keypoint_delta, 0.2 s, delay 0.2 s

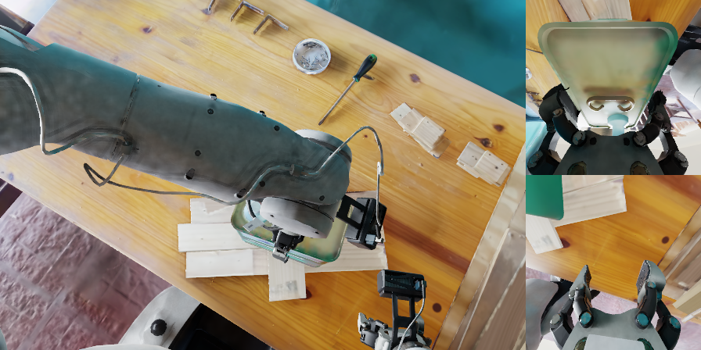R 222 782 -67, 4 94 34, 99 0 -13, 85. L 49 666 103, 1 100 0, -33 0 -94, 120. Camera 878, 0 97 26, 100 0 0

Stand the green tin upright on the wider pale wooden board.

R500500500495500501504500500 L498465500499500499499501499
